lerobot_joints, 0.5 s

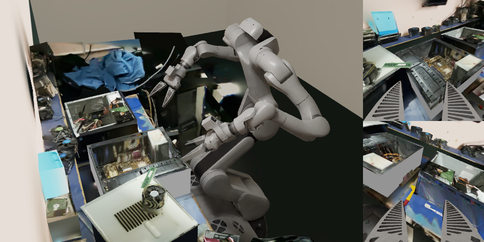R joints -120 -28 38 -154 14 -53 34, 393 -306 215, 72 24 -65, 47 -86 20, 96. L joints 107 35 -41 -155 -35 65 -28, 424 257 275, 72 -36 -59, -49 -87 -8, 101. Camera 880 1490 1343, -27 -78 -56, -94 33 0
{"right_j1.pos": -119.5, "right_j2.pos": -28.0, "right_j3.pos": 37.8, "right_j4.pos": -153.9, "right_j5.pos": 14.3, "right_j6.pos": -53.5, "right_j7.pos": 34.1, "right_grip.pos": 80, "left_j1.pos": 107.3, "left_j2.pos": 34.7, "left_j3.pos": -40.6, "left_j4.pos": -154.7, "left_j5.pos": -35.4, "left_j6.pos": 64.9, "left_j7.pos": -28.5, "left_grip.pos": 84}

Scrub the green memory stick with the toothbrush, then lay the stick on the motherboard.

{"right_j1.pos": -113.7, "right_j2.pos": -52.6, "right_j3.pos": 36.9, "right_j4.pos": -135.7, "right_j5.pos": 12.7, "right_j6.pos": -48.3, "right_j7.pos": 47.2, "right_grip.pos": 70, "left_j1.pos": 95.9, "left_j2.pos": 68.4, "left_j3.pos": -32.3, "left_j4.pos": -135.4, "left_j5.pos": -33.5, "left_j6.pos": 54.6, "left_j7.pos": -45.0, "left_grip.pos": 75}
